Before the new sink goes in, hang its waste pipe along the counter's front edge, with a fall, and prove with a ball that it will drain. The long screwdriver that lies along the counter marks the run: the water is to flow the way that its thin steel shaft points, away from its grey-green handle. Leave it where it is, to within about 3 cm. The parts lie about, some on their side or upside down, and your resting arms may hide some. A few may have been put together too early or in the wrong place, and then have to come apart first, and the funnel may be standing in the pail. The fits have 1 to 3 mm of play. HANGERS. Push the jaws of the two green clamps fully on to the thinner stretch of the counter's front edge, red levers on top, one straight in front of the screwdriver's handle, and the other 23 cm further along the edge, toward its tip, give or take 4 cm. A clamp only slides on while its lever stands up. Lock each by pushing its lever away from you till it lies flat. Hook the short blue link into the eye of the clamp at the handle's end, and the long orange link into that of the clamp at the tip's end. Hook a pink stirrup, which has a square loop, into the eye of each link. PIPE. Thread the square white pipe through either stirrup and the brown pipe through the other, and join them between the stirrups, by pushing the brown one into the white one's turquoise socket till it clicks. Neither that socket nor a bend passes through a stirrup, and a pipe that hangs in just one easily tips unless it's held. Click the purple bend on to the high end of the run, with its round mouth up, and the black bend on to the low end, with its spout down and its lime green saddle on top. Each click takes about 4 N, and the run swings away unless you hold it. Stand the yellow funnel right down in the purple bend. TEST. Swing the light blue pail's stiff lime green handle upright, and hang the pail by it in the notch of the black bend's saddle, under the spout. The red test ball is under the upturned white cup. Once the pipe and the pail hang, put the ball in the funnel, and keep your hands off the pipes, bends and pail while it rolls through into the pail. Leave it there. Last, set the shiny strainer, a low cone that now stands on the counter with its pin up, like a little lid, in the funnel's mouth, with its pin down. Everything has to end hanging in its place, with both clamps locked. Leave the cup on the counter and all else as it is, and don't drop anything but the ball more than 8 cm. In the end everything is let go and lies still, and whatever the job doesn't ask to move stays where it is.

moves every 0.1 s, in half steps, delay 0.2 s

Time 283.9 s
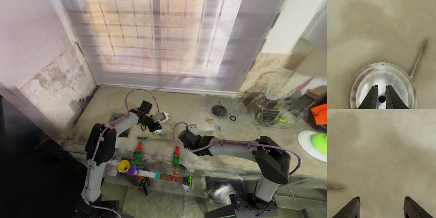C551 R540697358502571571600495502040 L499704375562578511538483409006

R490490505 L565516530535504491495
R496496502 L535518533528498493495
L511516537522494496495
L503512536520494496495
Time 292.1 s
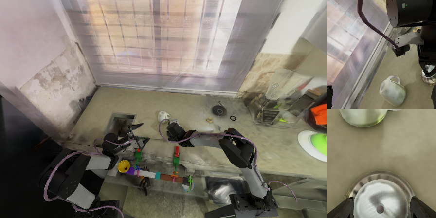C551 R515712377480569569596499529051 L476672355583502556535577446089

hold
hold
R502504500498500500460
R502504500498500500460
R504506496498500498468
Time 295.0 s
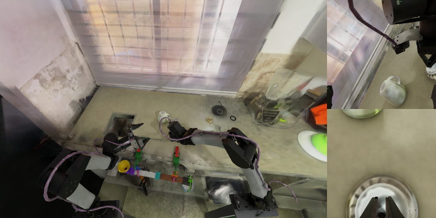C551 R517710374481578560596502528007 L476672355583501556535577446089

R403362519465514600495
R397356515461512602495
R395350514457510604495
R397346515455508600495
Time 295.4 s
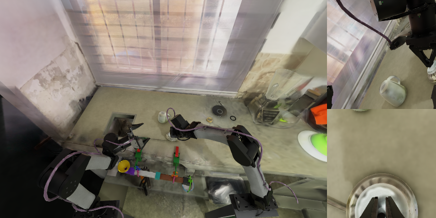C551 R513708373461583540592537511007 L476672355583501556535577446089

R403344515451506599495
R409346514448502595495
R414356508446496589495
R418366503443490583495
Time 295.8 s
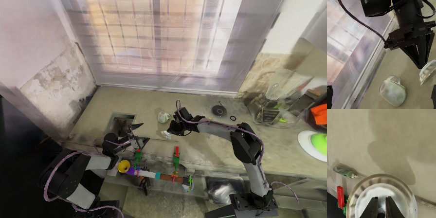C551 R506698371435574518572568485007 L476672355583501556535577446089

R422370501441486582495
R427370497448482573495
R435370494454480568495
R444374497471480559495
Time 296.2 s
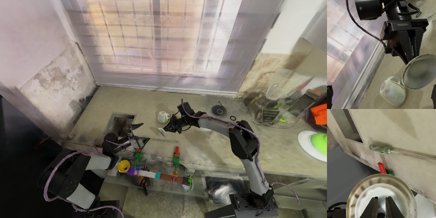C551 R500693369416554493551573454007 L476672355583501556535577446089

R454382500484482550495
R463394507502486540495
R471404515513490535495
R474414520521494530495
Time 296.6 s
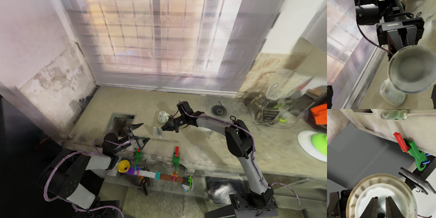C551 R496687366410538478543566438007 L476672355583501556535577446089

R476422522525494528495
R476426524526496526495
R478426524526496526495
R480434522526498524495
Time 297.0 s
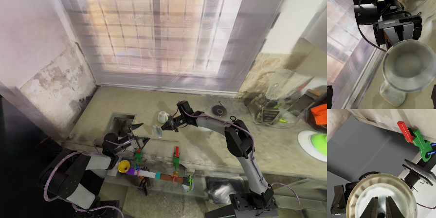C551 R495685366409535476542566437007 L476672355583501556535577446089

R486450517522498520495
R489464513517500514495
R493472511513500511495
R495480509511500507495
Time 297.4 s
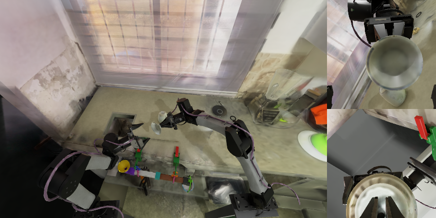C551 R493679368407530477538573442007 L476672355583501556535577446089

R496486504506500503495
R498492502
hold
hold
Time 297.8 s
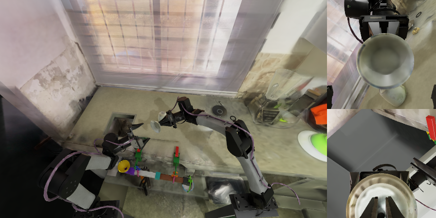C551 R492677369406527478535576445007 L476672355583501556535577446089

hold
L513502509
L528504518
L539504527498500500500
L545504530
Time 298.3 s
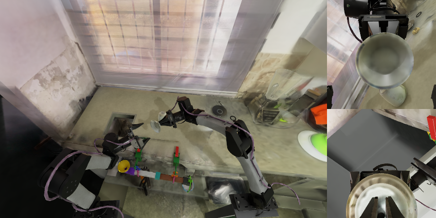C551 R492676369406527478535576445007 L477673356583502556535577446089

L539504527
L530510523
L515512513
L505510508
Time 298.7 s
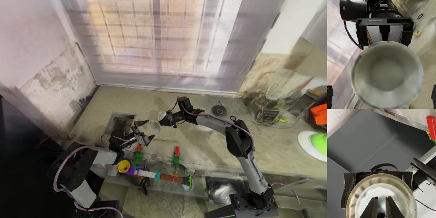C551 R492677369407528478535576445007 L485672360583501555535577447089

L500506504
L500506502
L500506502
L500506502
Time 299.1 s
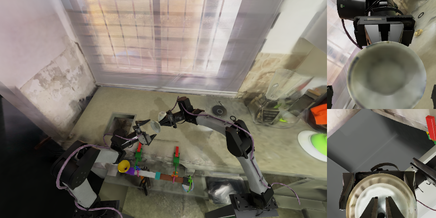C551 R492677369407528478536576445007 L485673361583501556535577447089

L500504500
L502504500
hold
hold
hold
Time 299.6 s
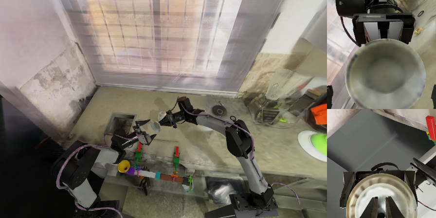C551 R492677369407528478536576445007 L485673361583502556535577446089

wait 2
L506500501
L512498503
L517498507
L517498511
L515500513
L515502513
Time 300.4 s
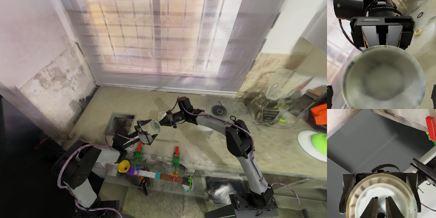C551 R492677369407528478536576445007 L488673362583502556535577446089

L509504507
L504502504
hold
hold
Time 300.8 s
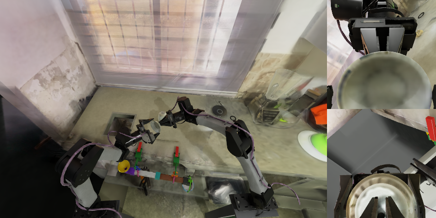C551 R492677369407528478536576445007 L490673363583502556535576446089

hold
L500500500500502500481
L500500500500502500481
L498498500502500498489
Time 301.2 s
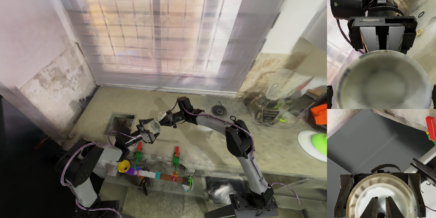C551 R492677369407528478536576445007 L490674364583502556535576445085

L498498500502500500490
L498498500502500500490
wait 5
R502500500500500500516
R502500500500500500516
R500500498500500500513
hold
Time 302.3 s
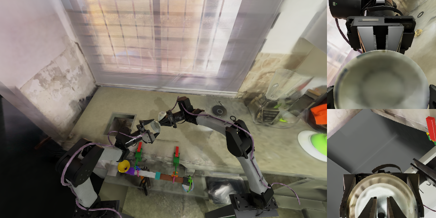C551 R492677369407528478535576445021 L490674363583503556535576445081

hold
hold
hold
hold
R520496504
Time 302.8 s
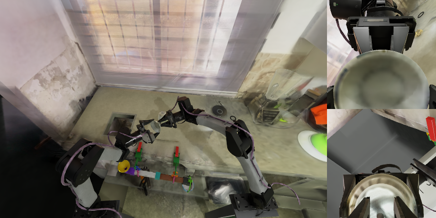C551 R492677369406528478535576446021 L490674364583502556535577446081

R541490508
R563484512 L484504501487498507490
R580478517 L466510503473496514490
R571482512 L433524492448490523490
R556490501 L406532480432484528490
R531502489496494498500 L390562458417478532490
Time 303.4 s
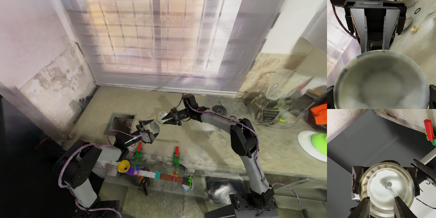C551 R503673374406528481533577446021 L486675364581511558533573440081

R514510483494494499500 L386596436405474533490
R506512479494494499500 L384624416397470533490
R505508484494494499500 L379630403395464536490
R503504486496496498500 L377624387397460533490
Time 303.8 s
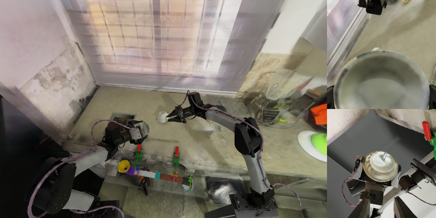C551 R506672374406528481534577446021 L469681359569542559533554423081

R503500488 L376614375401456533490
R503500490 L379600364403456533490
R501500492 L382592356405456533490
R499502494 L404588368416462526490
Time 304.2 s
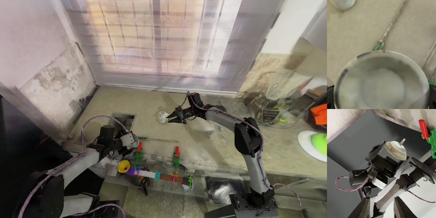C551 R507673374406528480534577446021 L452695347551572547543527413081

R500504496 L425580384430470520490
R500504498 L454578418451480512490
L474582436465488507490
L486576455476494504490
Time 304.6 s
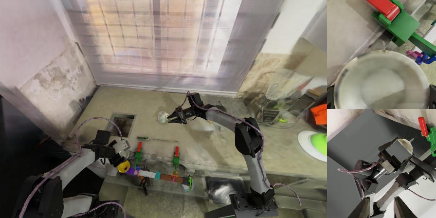C551 R507673373406528479535576445021 L439707332534590527556504417081

L492560475488494501490
L495534490496496500490
L497516492
L497506492
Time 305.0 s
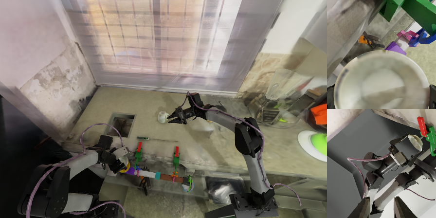C551 R507673373406528479535576445021 L437718326531593518558496418081

L497504484492496499490
L496506480490496499490
L496506478490496499490
L496506478490496499490
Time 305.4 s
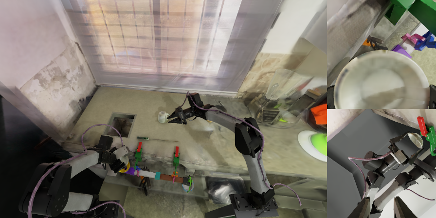C551 R507673373406528479535576445021 L437719328531593520558499418081

L496506478490498499490
L499504484492498499490
L501502490
L502500496
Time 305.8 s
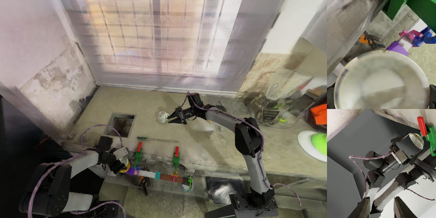C551 R507673373406528479535576445021 L436720326530594517559496420081

hold
hold
L504498502
L504498502
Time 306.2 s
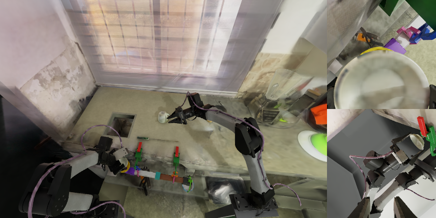C551 R507673373406528479535576445021 L436720325530594516560494420081

hold
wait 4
L500506504502494500490
L500512504500488502490
L500518504500482502490
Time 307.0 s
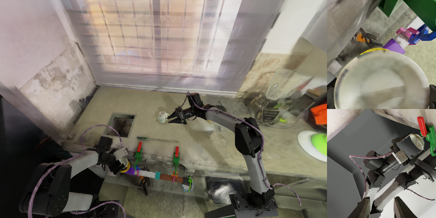C551 R507673373406528479535576445021 L436720325531594516560494420081

L497520508500480504490
L495524511501478506490
L493524513501476508490
L491524515501476508490
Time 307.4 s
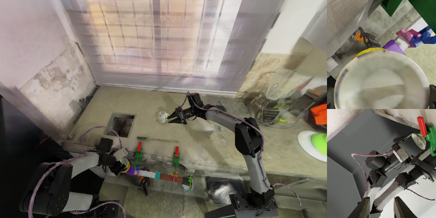C551 R507673373406528479535576445021 L436722324531594517567492426081

L491524515503474508490
L491524515503478508490
L491524513503482510490
L491524515505488508490
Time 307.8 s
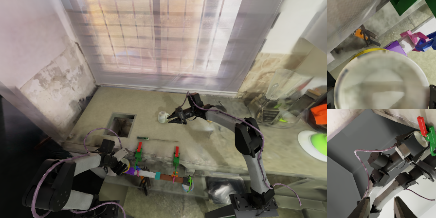C551 R507673373406528479535576445021 L437725324528594518574491433081

L491524513505492508490
L491524511505494508490
L493522513507496507490
L493514513507498507490
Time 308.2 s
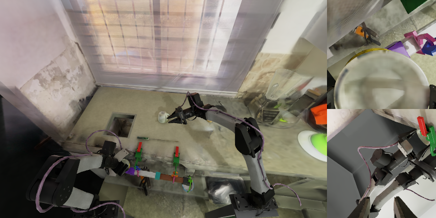C551 R507673373406528479535576445021 L436729324526595519578491438081

L493508511507500507490
L493504513507500507490
L493504509505500508490
L493506507505500508490
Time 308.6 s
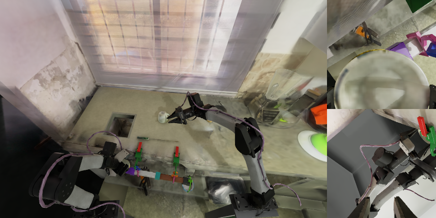C551 R507673373406528479535576445021 L436730325526594520578491438081

L493506507503500508490
L492506505503500506490
L494504503
L498500502
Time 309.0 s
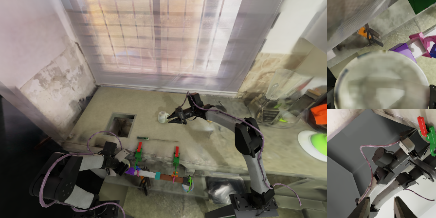C551 R507673373406528479535576445021 L436731325524595521578493438081

hold
hold
hold
hold
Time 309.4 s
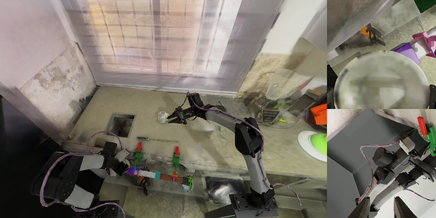C551 R507673373406528479535576445021 L435731326523595522578495438081

L500500500500500500514
L500500500500500500510
L500500500500500500508
hold
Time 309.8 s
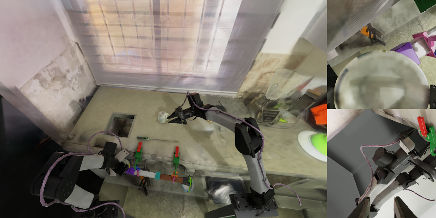C551 R507673373406528479535576445021 L435731326523595522578495438089

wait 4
L500492500
L500484500
L500474500
L500466502
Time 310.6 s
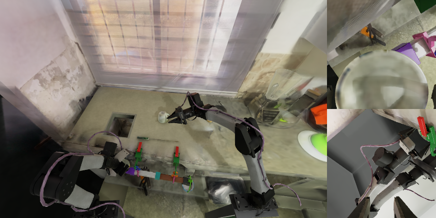C551 R507673373406528479535576445021 L435731326523595522578495438089

L500444504
L500426504
L500410502
L500404496
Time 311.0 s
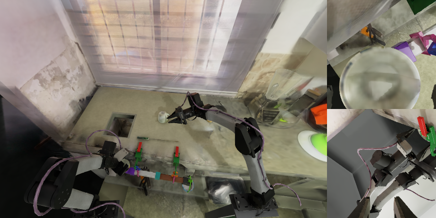C551 R507673373406528479535576445021 L435726326523595522578496438089

L499422486492500501500
L496438482490500501500
L496466480488500501500
L497482484490500501500
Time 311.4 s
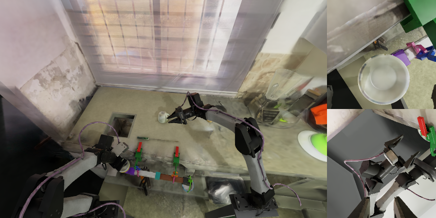C551 R507673373406528479535576445021 L436712328524594526578497438089

L499488490
L500488498
L500486502
L501484506
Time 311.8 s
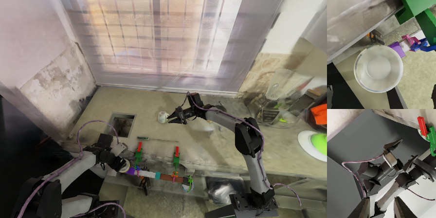C551 R507673373406528479535576445021 L435710325523595521578495438089

L501486506
L503490506
L502496502
hold
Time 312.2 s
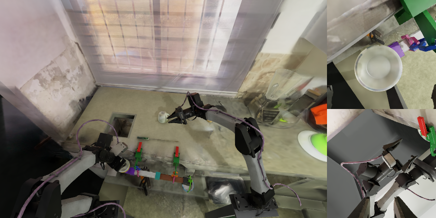C551 R507673373406528479535576445021 L435709326523595521578495438089

hold
hold
hold
hold
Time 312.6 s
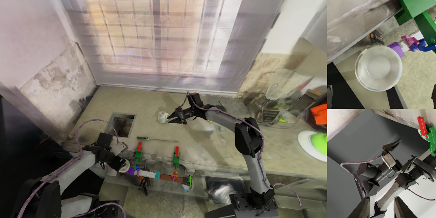C551 R507673373406528479535576445021 L435709326523595521578495438089

hold
hold
hold
hold
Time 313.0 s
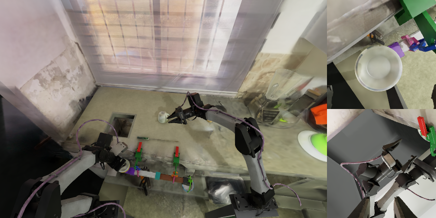C551 R507673373406528479535576445021 L435709326523595521578495438089

hold
hold
hold
hold
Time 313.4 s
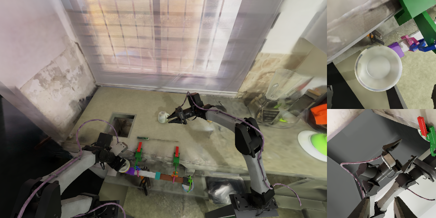C551 R507673373406528479535576445021 L436709326523595521578495438089

done
